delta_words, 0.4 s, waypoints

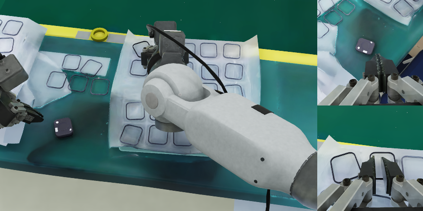R 10 789 785, -2 53 85, 100 0 2, 12. L -207 714 536, 43 84 33, 61 -1 -79, 0. Camera 797, 0 78 62, 100 0 0

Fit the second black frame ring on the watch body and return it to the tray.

R right 1 up 10 near 4 tipaway 0 open 40 L right 0 tipaway 0
